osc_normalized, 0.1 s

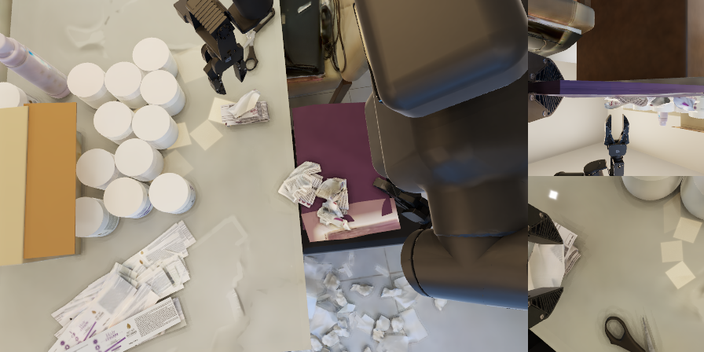R 304 -227 105, -4 7 -100, -82 -57 0, 51. L -88 60 -11, 78 -62 0, 0 0 100, 10. Camera 249 165 880, -1 -17 -99, -100 7 0

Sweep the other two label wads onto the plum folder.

[0.014, -0.017, -0.015, 0.000, 0.000, 0.000, 0.04, 0.000, 0.000, 0.000, 0.000, 0.000, 0.000, 1.00]
